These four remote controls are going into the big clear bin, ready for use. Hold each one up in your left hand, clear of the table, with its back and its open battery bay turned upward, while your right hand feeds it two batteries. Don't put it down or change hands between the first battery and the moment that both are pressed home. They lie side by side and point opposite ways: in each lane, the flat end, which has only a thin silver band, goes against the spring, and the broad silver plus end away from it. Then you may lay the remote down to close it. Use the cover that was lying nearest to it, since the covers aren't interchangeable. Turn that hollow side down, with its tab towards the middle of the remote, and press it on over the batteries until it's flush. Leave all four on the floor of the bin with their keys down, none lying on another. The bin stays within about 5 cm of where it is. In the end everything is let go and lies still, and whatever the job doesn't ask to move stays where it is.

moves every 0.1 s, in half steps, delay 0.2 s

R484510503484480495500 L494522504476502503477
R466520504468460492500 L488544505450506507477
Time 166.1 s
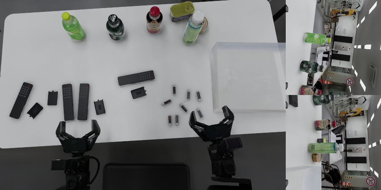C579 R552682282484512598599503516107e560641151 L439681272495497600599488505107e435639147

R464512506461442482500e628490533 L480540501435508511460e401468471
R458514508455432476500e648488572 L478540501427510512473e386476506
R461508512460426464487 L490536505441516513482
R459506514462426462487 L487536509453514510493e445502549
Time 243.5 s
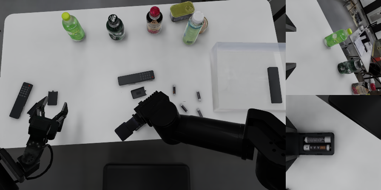C579 R501711274500600500436499577038e566611238 L418680284508545589593529477056e373599183

Re500510492 L443560513491472472500
L443560513495484486500
L447556515
L469530512
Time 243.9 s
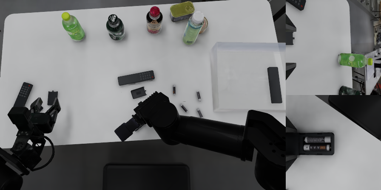C579 R500711274500600500436499577038e566612237 L407692286500553585600501500056e376606181

L492506508
L504494506
L502496504
L502496504
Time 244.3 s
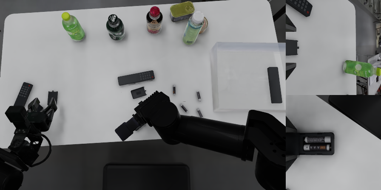C579 R501711274500600500436499577038e566612237 L401698288499554584600500502056e379610182

L502496504
L502496504
L502498502
hold
hold
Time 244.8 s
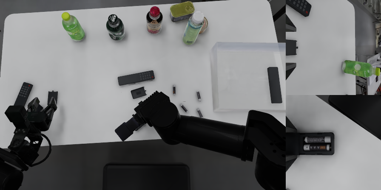C579 R501711274500600500436499577038e566613237 L401697288499553585600500502056e380612182

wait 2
L499526514
L499552526
R500500500500500500514 L499554524
R500500500500500500511 L501544518
R500494500500500500516 L499530512
R500488498500500500510 L500522508
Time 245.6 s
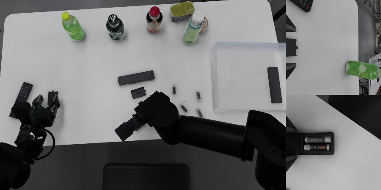C579 R501711274500600500436499577043e566612237 L401705292499553585600499501056e384617185

R498474502500500500506 L500512504500500502466
R498462504 L500506500500500502466
R498472506 L498504498500500500477
R500490504 L498504498500500500486
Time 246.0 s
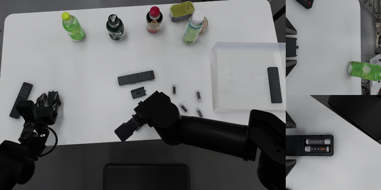C579 R501708273500600500436500577056e567612238 L402709294499553585600500501041e387621186

L498504498500500500486
L498504496498500500486
L500504496
L500504498
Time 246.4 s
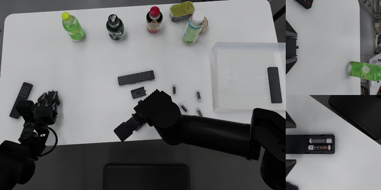C579 R501706274500600500436500577056e568610238 L401709294499552585600500501037e388621186

L500502498
L498502498
L498502498
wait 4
R502466502 L504464496
R506434506 L508428494500502500490
R530418534 L551414491504516500490
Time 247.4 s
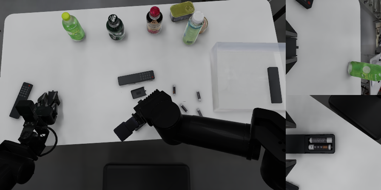C579 R501704273500600500436500577056e569609239 L402708294499554584600500501037e386619186

R557420555 L587424479504528500490
R576438572 L618456468502538500490
R576452574 L624480464502542500490
R567466562 L632486465502546498490
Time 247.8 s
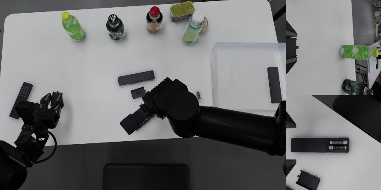C579 R509690280500600499435500576056e577602241 L415695290511554584599500487037e379611184

R555472551 L630482467504546498490
R529484528 L632482469504546498490
R509494513 L636484469502548496490
L636480471502544496490
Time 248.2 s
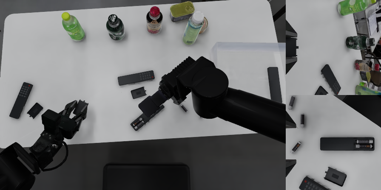C579 R521684291500600500436500577056e584596241 L441694280538554575589500455037e379610185

L634478473504540498490e527534513
L634492473504534496490e540548510
L630506473504526494490
L609524476502514496490
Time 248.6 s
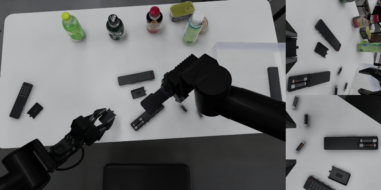C579 R522684292500600500436500577056e584596241 L467694272559555559570500429037e384615188

L589532485
L563528491
L544522494
L522508501
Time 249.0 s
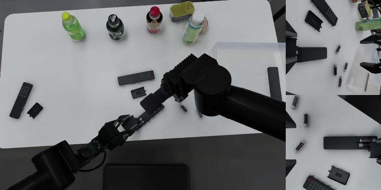C579 R522684292500600500436500577056e584596241 L487700266565554554564500423037e393625190

L512498503
L504492506
L504492506
L504492506
